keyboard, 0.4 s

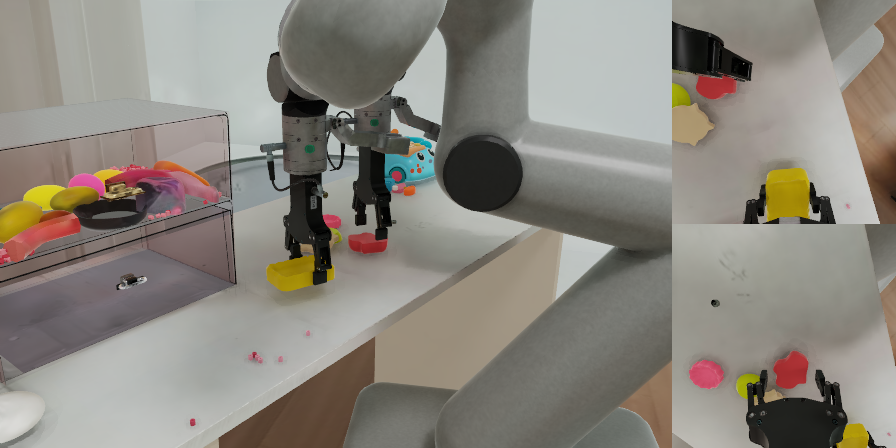R 56 334 962, 0 100 0, 39 0 -92, 69. L -40 338 799, 0 100 0, 53 0 -85, 58. Camera 380, 0 33 94, 100 0 0

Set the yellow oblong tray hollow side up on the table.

R> f3 L> a1 f3 x13
